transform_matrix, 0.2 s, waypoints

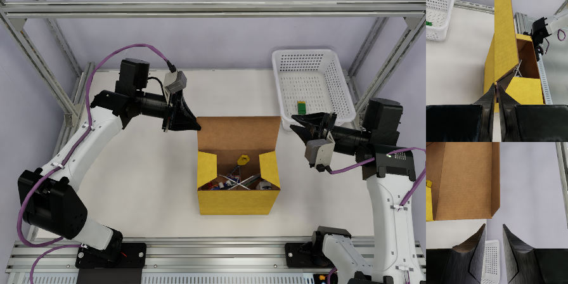R 246 -193 354, 39 89 -21, 47 0 88, 22. L 276 46 304, -6 -97 -24, -97 -1 26, 3. Camera -167 1 954, 51 1 -86, 0 -100 -1
right matrix: -0.791 0.468 0.395 0.246 0.447 0.002 0.894 -0.193 0.418 0.884 -0.211 0.354; gripper: 0.022
left matrix: 0.249 -0.967 -0.057 0.276 -0.242 -0.005 -0.970 0.046 0.938 0.256 -0.235 0.304; gripper: 0.003

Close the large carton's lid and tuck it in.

right matrix: -0.786 0.493 0.373 0.238 0.427 -0.004 0.904 -0.191 0.447 0.870 -0.208 0.354
left matrix: 0.248 -0.967 -0.058 0.276 -0.241 -0.003 -0.970 0.046 0.938 0.255 -0.234 0.305; gripper: 0.000
